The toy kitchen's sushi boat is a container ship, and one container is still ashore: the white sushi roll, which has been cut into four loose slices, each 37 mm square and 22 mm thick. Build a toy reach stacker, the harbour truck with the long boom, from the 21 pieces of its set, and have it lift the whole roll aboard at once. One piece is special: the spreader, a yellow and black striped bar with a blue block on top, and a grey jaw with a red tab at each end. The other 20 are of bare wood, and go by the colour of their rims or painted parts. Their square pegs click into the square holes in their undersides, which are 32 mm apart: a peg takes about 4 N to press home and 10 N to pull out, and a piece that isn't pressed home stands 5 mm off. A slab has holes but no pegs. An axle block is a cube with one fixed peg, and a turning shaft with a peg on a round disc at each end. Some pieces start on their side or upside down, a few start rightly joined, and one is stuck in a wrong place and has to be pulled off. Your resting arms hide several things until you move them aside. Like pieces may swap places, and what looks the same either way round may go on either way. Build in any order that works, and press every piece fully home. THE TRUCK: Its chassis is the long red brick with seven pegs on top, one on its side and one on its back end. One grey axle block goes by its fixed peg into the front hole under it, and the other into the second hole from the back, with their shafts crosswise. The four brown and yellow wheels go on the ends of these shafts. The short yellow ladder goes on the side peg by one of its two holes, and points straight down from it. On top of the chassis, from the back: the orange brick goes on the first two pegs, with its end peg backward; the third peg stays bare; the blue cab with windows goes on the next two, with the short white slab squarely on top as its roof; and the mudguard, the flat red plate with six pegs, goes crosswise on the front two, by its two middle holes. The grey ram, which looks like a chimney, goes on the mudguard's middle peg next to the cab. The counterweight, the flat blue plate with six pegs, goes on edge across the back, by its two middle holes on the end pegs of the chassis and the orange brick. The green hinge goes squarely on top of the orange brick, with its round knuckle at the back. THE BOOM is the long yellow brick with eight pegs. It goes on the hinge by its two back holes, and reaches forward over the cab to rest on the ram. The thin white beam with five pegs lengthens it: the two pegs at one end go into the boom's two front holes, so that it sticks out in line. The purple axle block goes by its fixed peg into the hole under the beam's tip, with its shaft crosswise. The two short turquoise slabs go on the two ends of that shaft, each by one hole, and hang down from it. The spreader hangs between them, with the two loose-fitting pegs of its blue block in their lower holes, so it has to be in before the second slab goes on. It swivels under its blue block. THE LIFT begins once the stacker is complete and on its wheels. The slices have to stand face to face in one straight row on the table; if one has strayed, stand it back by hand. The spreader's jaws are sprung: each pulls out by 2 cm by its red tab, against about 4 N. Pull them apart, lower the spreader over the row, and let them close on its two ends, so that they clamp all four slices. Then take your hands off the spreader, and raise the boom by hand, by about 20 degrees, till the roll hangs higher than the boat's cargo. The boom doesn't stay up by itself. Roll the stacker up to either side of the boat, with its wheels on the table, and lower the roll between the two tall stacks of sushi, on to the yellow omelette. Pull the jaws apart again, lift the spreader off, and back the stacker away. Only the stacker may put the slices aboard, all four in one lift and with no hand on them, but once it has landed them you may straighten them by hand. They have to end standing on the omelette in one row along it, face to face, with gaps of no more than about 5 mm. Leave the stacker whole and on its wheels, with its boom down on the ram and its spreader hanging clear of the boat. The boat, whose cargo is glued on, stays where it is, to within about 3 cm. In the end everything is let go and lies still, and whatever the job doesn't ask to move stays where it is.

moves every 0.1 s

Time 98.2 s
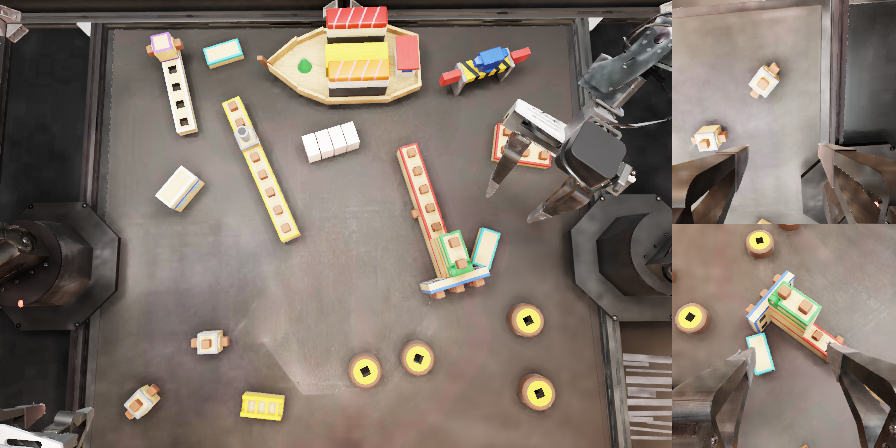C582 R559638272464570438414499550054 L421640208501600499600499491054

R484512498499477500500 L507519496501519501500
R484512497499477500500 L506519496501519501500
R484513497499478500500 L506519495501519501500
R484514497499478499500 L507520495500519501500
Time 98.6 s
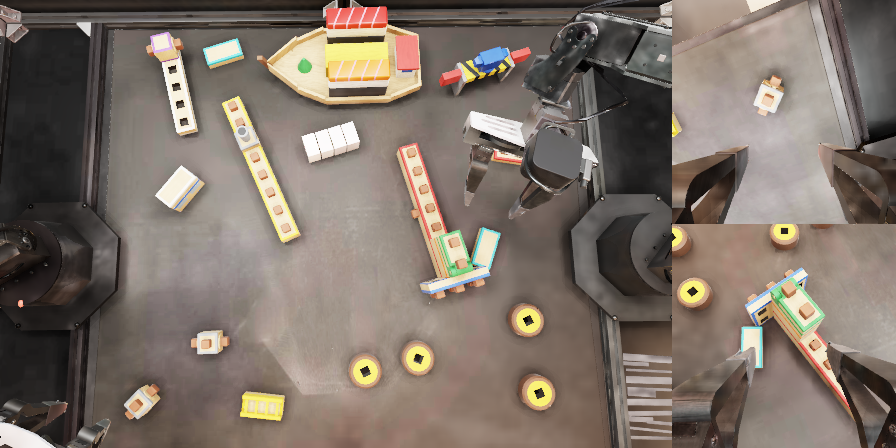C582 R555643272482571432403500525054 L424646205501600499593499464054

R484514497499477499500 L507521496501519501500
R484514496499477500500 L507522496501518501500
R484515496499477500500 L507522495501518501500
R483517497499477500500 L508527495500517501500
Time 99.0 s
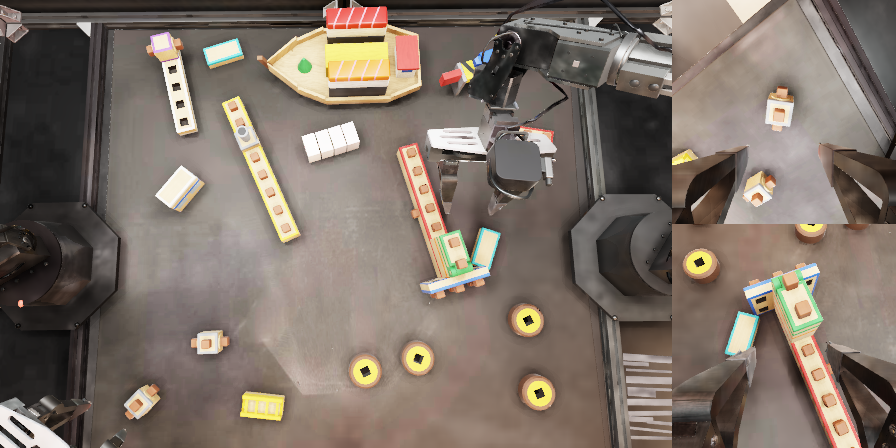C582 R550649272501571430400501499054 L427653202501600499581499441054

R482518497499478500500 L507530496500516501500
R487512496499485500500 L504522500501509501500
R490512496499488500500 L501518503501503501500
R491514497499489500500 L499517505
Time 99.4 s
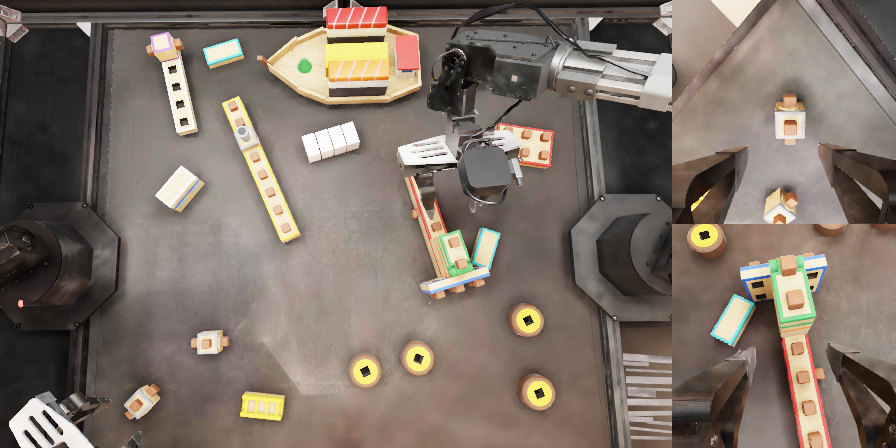C582 R546655272514572432402501481054 L429660200501600499573499432054

R491515496499489500500 L499516505
R491512495499490500500 L498514505
R494509495499494501500 L498509505
R496507495498496501500 L498505506
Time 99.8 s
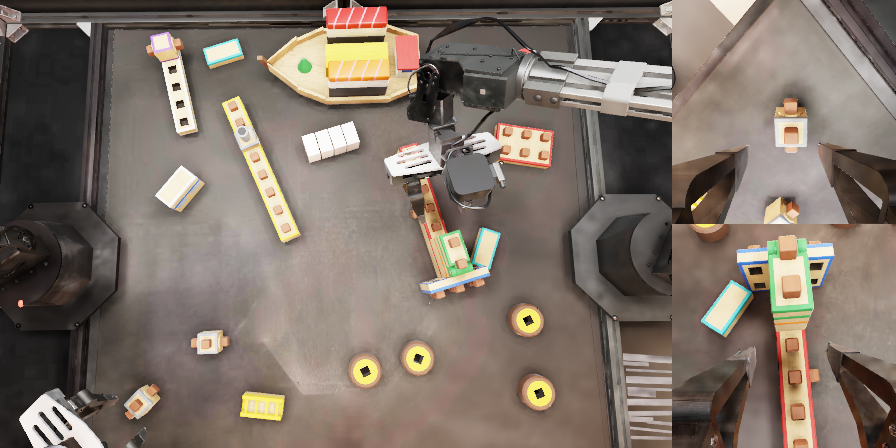C582 R545659272520572433404501472054 L429663200501600499573499431054

R497506496 L498503506
R497507496 L498503506
R497507496 L499502505
R498507496 L499502505
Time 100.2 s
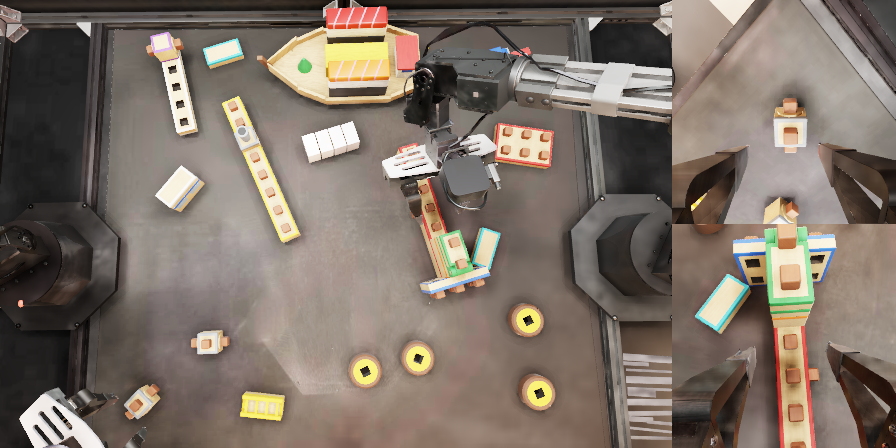C582 R544662272520572434404501471054 L428663200501600499573499431054

R499504495 L499502505
R499501495 L499502505
R500500495 L499502505
R500500495 L499502504
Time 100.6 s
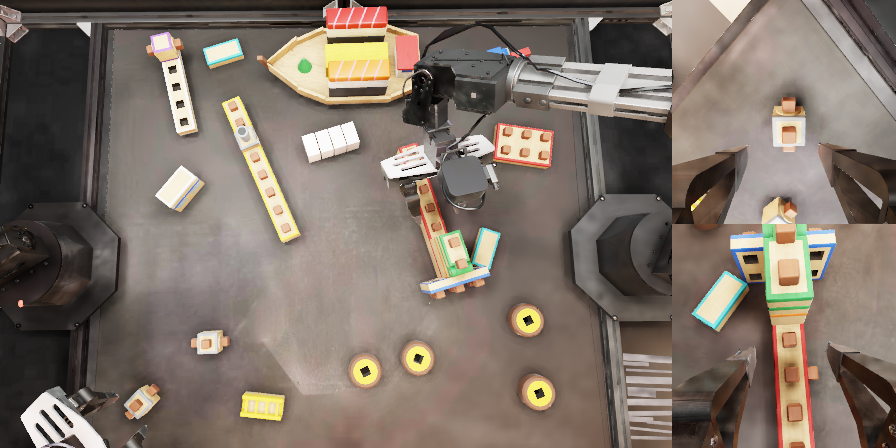C582 R544663273520572434404500471054 L429664201501600500573499432054

R500500495 L499501503
R500500495
R500500494
R500499495
R500499495
R500499495
R500499495
R500499495
R500500496
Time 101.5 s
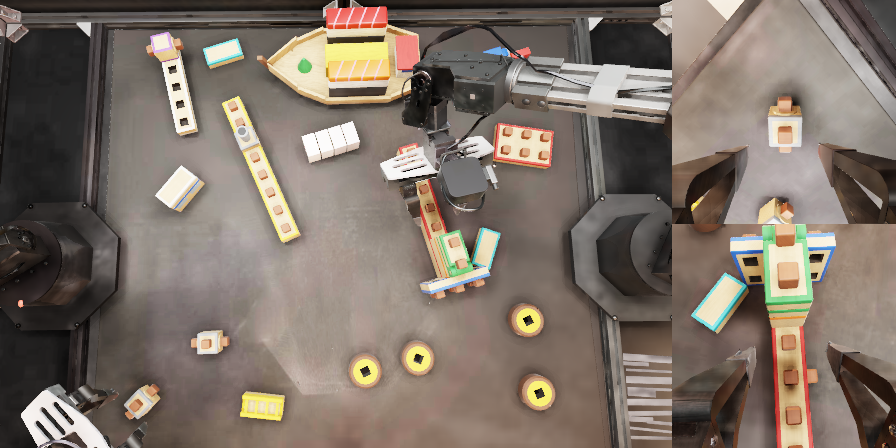C582 R544663272521571433404500471054 L428664202500600500573500432054

R501506493 L500505500
R504512490 L500512500
R504517489 L500517500
R503518491 L500519500
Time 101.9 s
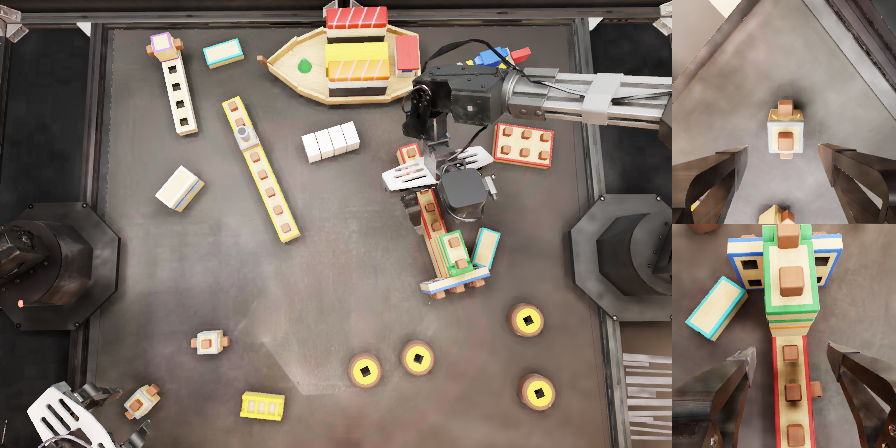C582 R545667269521571433405500470054 L428667201501600499573499432054

R502517493 L500516500
R502514495 L500514501
R501512497 L499513502
R501510498 L499511501
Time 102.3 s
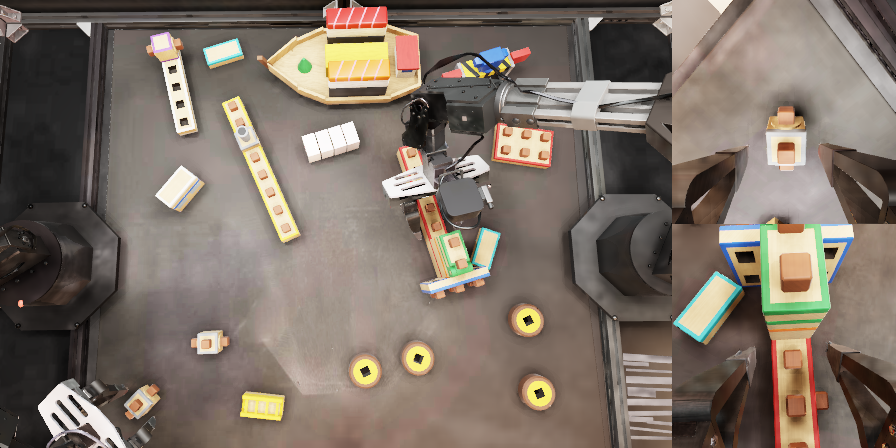C582 R545672267521571433405500470054 L428671201501600499573499432054

R500509499 L500510501
R500509499 L500510501
R500509499 L500510501
R500507499 L499508501
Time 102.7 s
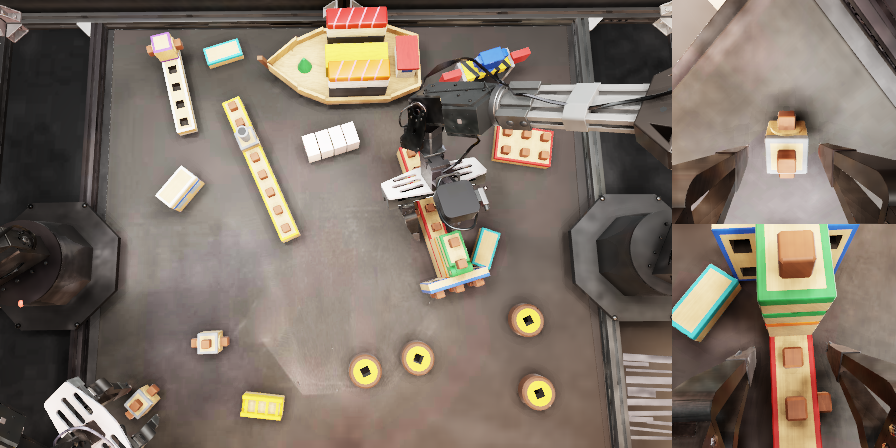C582 R545675267521571433404500470054 L428674201501600499573499432054

R500504499 L499506501
L499504501
L499503501
L499503501
L499503501
L499503501
L499503501
L499503501
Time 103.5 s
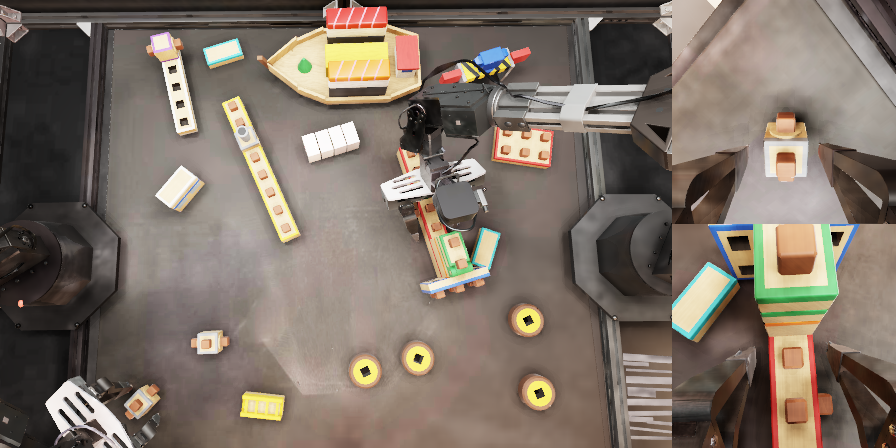C582 R545675267521571433404500470054 L428675201500600499573499432054

L499502501
hold
R500500500499500499460 L500501500500499500460
R500500501500500499460 L500501500500500500460
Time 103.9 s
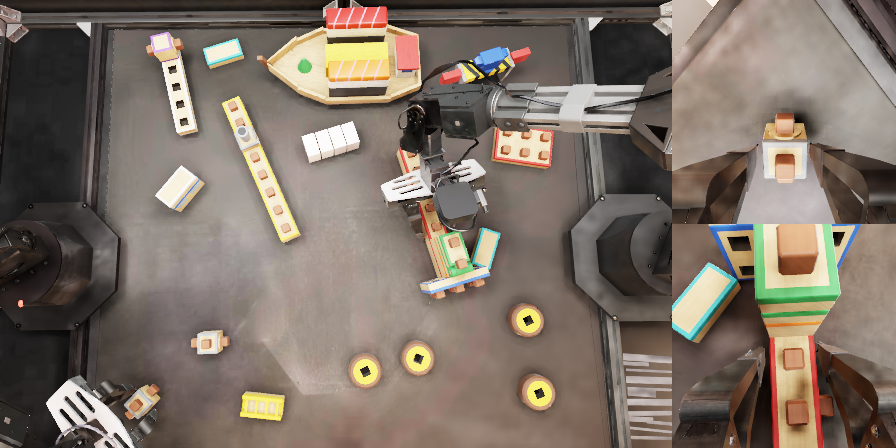C582 R545675267521571433405501470035 L428675202500600499573499432035

R500500500500500500460 L500500500500500500460
R499499501500500500470 L500500499500500500469
R500499501500500500469 L500500500500500501469
R499499501500500500469 L500500500500500500469
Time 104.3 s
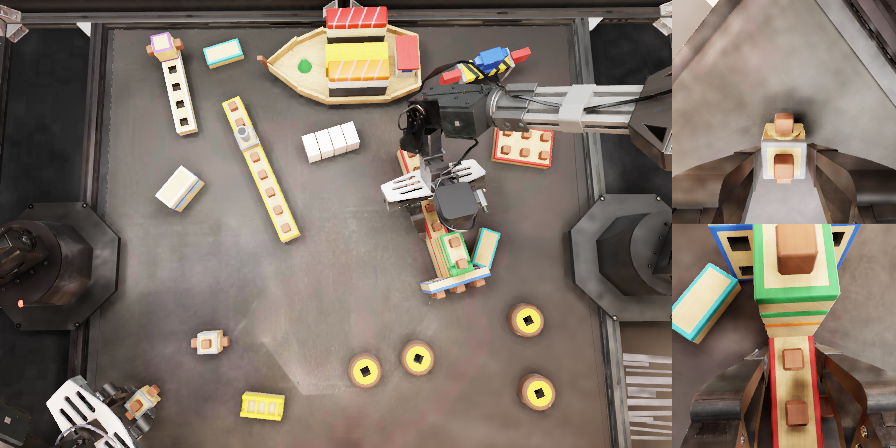C582 R546676267522571432405501470031 L428675202500600499573500432031

hold
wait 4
L500491499
L500483500
L501467498499496500490
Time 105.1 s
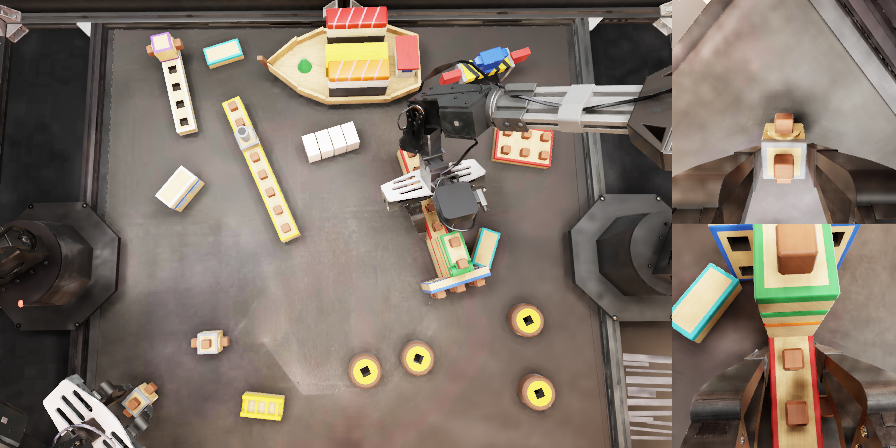C582 R546676267522570432405501470031 L428673203499600501574501433031

L502454496498493499490
L517453501498487499490
L530457507498482499490
L540471511498480499490
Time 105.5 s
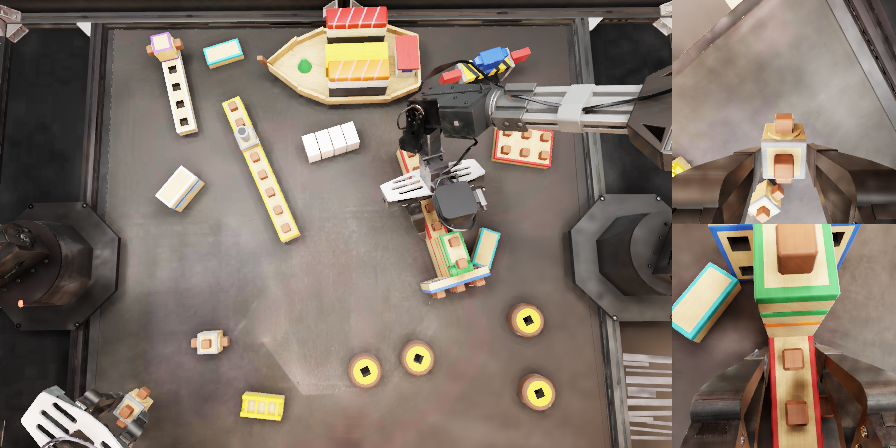C582 R545676267522570433405501470031 L433659205499600501584501445031

L543482513498480499490
L536489509498485499490
L535494510499484499490
L537495510499482500490
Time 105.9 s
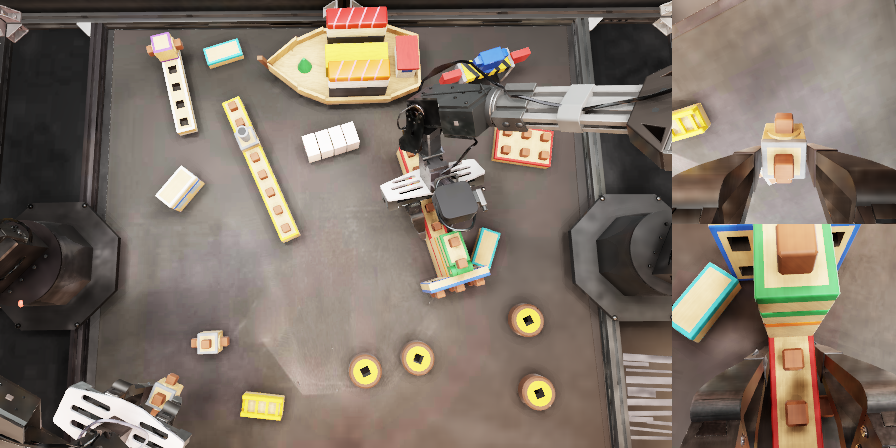C582 R545675267522570433405501470031 L445657210499600500593501464031

L530495508499486499490
L532496510499485499490
L535496509499483499490
L529495507499486499490
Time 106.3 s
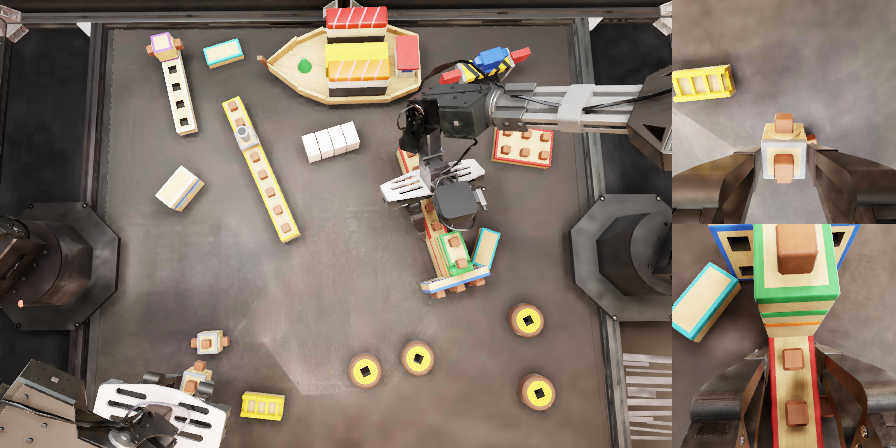C582 R545675267522570433405501470031 L456657214499600500599501483031

L531495509499485499490
L535495510499482499490
L528496507499486499490
L531495510499485499490
